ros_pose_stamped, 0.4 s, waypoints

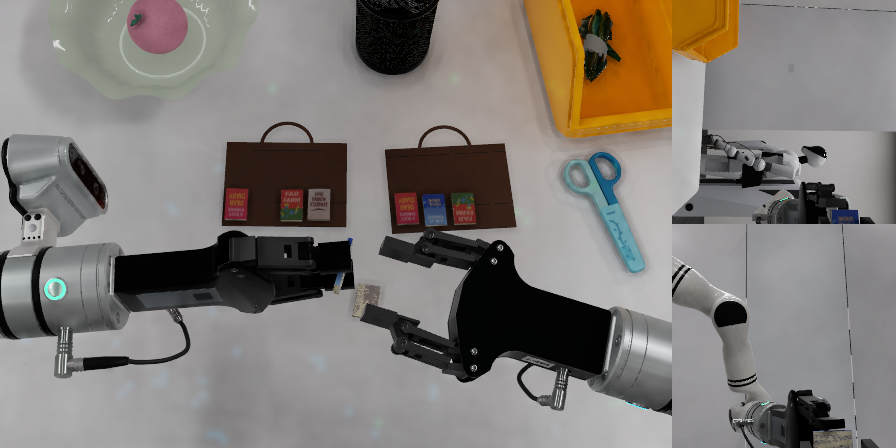R 268 -42 257, 30 95 12, 95 -30 0, 42. L 280 -6 259, 3 -100 6, 2 7 100, 20. Camera 99 0 785, 37 -1 -93, -3 -100 0
right_pose: {position: {x: 0.2679, y: -0.0418, z: 0.2566}, orientation: {x: -0.533, y: -0.392, z: -0.605, w: 0.442}}
right_gripper: {position: 0.0416}
left_pose: {position: {x: 0.2800, y: -0.0056, z: 0.2585}, orientation: {x: 0.684, y: 0.019, z: 0.003, w: 0.730}}
left_gripper: {position: 0.0200}

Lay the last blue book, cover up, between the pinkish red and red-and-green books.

right_pose: {position: {x: 0.2317, y: -0.1223, z: 0.2557}, orientation: {x: -0.548, y: -0.281, z: -0.701, w: 0.360}}
right_gripper: {position: 0.0421}
left_pose: {position: {x: 0.3281, y: 0.0286, z: 0.2067}, orientation: {x: 0.820, y: 0.008, z: 0.053, w: 0.570}}
left_gripper: {position: 0.0133}
